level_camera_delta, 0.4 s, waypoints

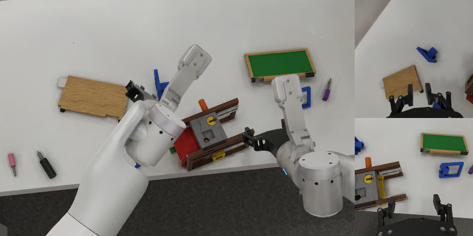R 179 924 363, -15 75 65, 97 -1 23, 69. L -62 911 431, -11 76 64, 78 46 -42, 22. Camera 1060, 0 92 39, 100 0 0

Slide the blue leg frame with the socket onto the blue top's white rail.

R500500500500500500499 L515519518520465469499
